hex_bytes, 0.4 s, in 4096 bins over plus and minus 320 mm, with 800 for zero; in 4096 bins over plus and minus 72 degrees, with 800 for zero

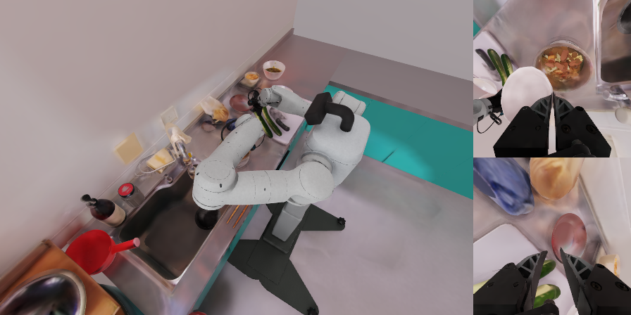R 86 905 1039, -38 78 50, -16 -58 80, 30. L 11 782 664, -14 83 53, -81 21 -54, 3. Camera 993, 0 82 58, 100 1 0

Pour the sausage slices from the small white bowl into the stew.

800800800800800800A0881079B7B9828983787FFF
